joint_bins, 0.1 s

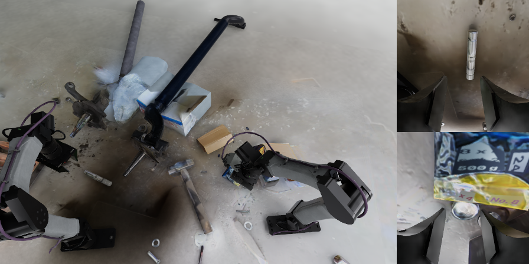R joints 38 83 39 -31 -6 -19, 186 -248 18, 15 24 -96, 84 -54 0, 49. L joints 12 86 75 -70 -12 -49, 259 466 156, 10 23 -97, 89 -46 -2, 46. Camera -125 -30 945, 53 -2 -85, -7 -100 -1

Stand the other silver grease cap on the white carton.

128 128 128 128 128 128 142 128 128 128 128 128 128 135
